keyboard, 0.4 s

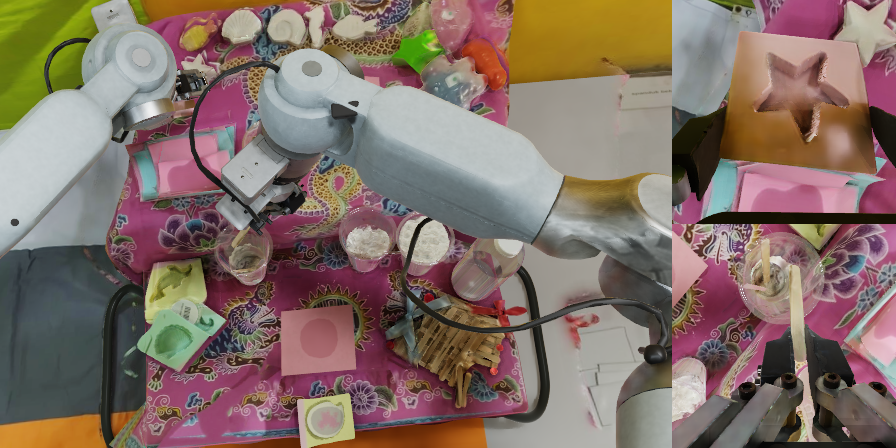R -108 860 364, -27 96 1, -74 -21 64, 8. L -252 877 548, -12 90 42, 93 -4 36, 84. Camera 1054, 0 93 38, 100 0 0

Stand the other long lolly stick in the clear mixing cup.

R> a8 f24 s6 i4 e1 l7 x8 L> a1 f14 w7 q1 x7
